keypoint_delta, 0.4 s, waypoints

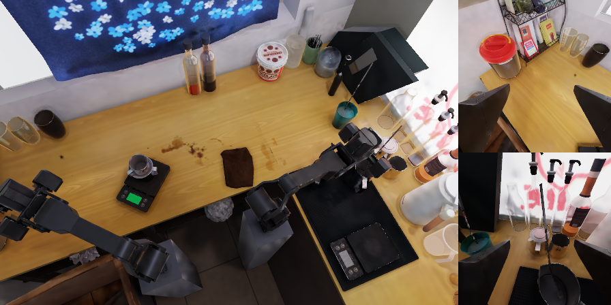R 481 925 469, 78 42 47, 52 0 -86, 86. L -573 852 255, -72 62 31, 40 1 91, 86. Camera 1143, 0 90 43, 100 0 0

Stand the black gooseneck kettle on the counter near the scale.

R436515496419587473442586489 L500500500
